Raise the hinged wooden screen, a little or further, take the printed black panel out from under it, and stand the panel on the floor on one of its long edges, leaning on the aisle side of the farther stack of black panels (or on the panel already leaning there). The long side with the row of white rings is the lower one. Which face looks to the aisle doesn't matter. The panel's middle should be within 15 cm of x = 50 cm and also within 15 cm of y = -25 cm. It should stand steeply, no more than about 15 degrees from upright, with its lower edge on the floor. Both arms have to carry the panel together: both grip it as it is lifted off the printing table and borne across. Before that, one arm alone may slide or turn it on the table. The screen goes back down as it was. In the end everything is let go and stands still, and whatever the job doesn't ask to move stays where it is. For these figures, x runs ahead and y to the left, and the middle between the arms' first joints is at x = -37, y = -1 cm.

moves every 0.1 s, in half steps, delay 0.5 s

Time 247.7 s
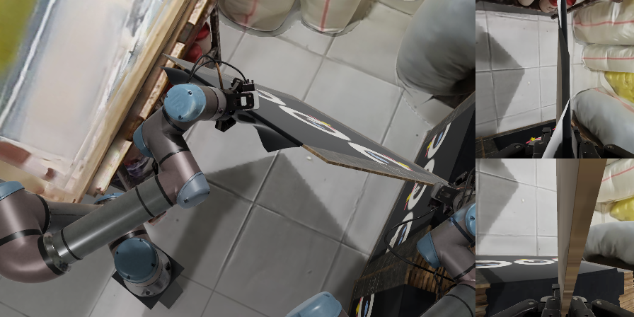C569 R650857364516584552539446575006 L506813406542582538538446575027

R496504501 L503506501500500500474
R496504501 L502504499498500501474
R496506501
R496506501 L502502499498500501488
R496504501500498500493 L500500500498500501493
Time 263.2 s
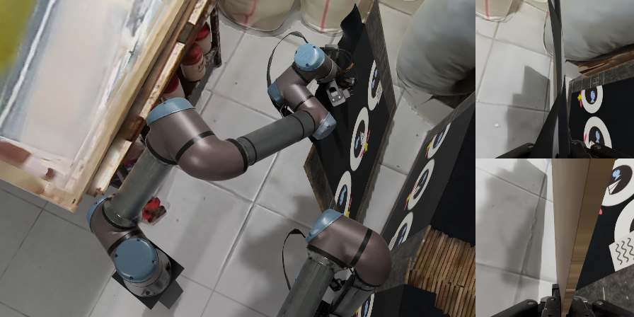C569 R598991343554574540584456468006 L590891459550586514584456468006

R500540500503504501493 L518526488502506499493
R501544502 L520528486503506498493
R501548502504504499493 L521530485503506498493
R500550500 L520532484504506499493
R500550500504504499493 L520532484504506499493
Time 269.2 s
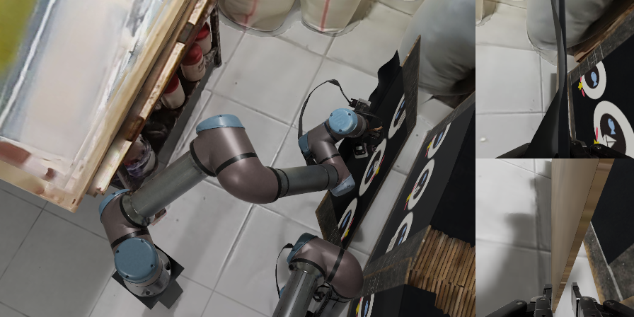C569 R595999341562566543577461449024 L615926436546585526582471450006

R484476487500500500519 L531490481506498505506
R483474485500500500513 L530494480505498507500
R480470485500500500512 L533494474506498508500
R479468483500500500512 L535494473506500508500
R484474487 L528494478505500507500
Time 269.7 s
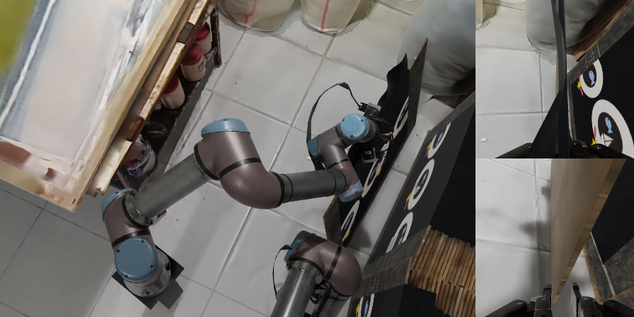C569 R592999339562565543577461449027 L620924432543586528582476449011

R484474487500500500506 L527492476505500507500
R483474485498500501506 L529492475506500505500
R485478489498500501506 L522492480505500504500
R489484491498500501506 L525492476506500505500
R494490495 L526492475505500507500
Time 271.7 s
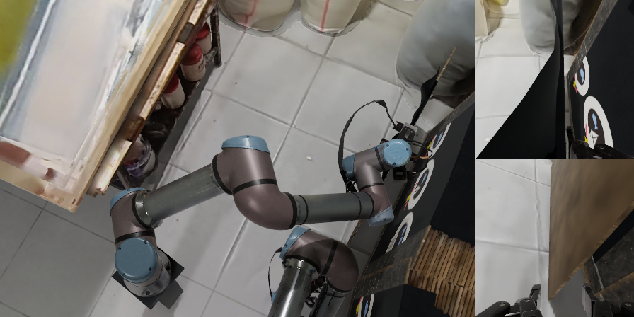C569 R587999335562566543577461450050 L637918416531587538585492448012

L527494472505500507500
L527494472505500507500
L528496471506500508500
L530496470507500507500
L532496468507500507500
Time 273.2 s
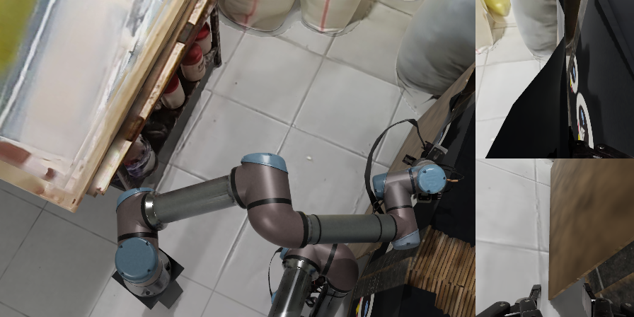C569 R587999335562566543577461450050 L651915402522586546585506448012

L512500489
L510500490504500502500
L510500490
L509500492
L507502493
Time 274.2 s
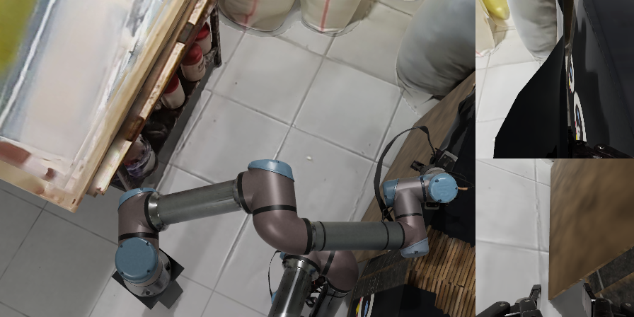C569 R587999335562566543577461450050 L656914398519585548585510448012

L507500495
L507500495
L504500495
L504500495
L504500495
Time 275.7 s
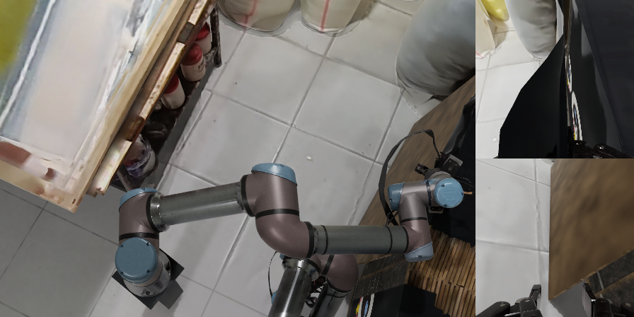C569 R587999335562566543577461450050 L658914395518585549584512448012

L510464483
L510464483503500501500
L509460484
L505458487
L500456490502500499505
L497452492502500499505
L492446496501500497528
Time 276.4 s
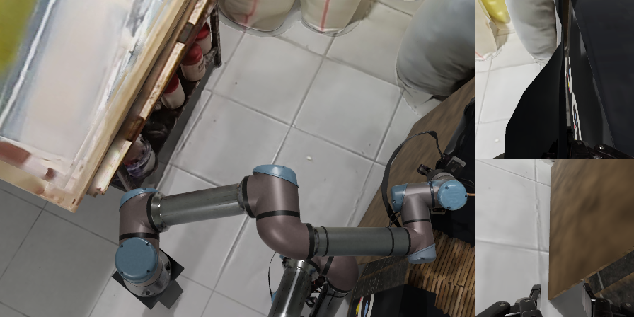C569 R587999335562566543577461450050 L659911394517585550584514448012

L487444499499500496528
L484450501499500496523
L482448503498500497523
L481448504497500495509
L482452505
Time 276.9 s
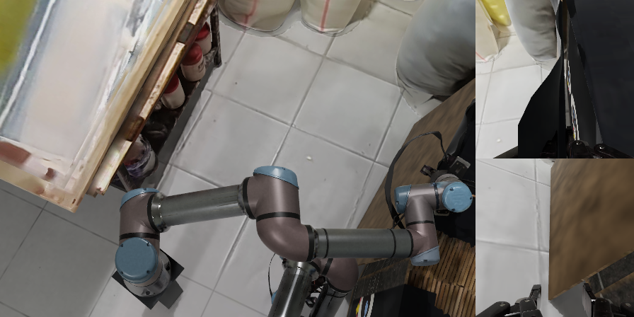C569 R587999335562566543577461450050 L660906392517584551584515448014

L480452506498500497530
L480452506498500497530
L480452506498500494530
L478450508498500494530
L478450508498500494516
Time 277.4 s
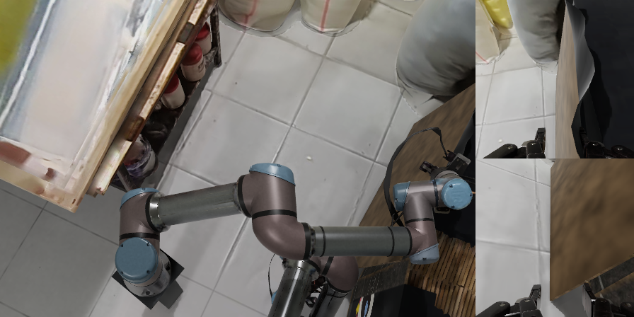C569 R587999335562566543577461450050 L657899392518584551584513448039

L478448508
L478448508497500495500
L480454506
L485466506
L491476504
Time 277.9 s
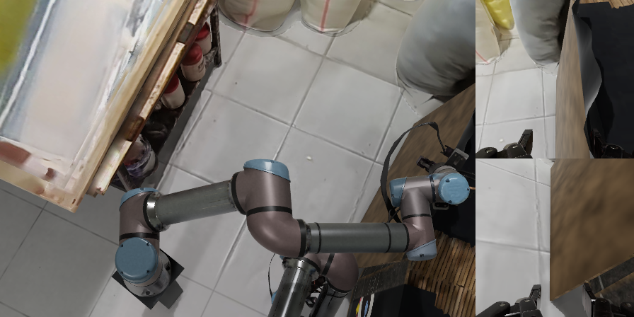C569 R587999335562566543577461450050 L654893393520584550585511448069

L494484502
L497488502
L498490501
L498492501
L498494501
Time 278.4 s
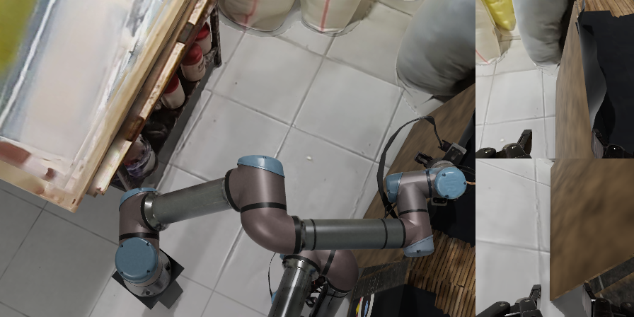C569 R587999335562566543577461450050 L652887393521585549585509448070

L500496500
hold
hold
hold
hold
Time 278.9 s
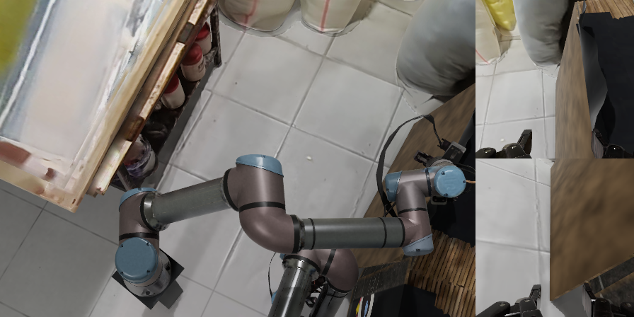C569 R587999335562566543577461450050 L651886394522585549585508448070

hold
hold
hold
hold
hold
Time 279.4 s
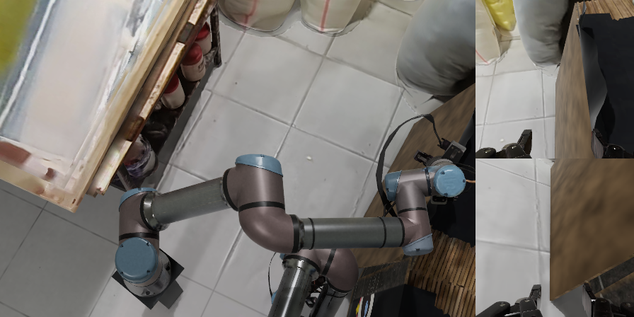C569 R587999335562566543577461450050 L651885394522585548585508448070

hold
hold
hold
hold
hold
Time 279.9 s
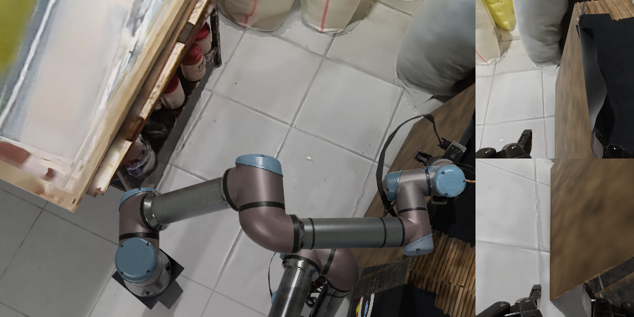C569 R587999335562566543577461450050 L651885394522585548585508448070

done
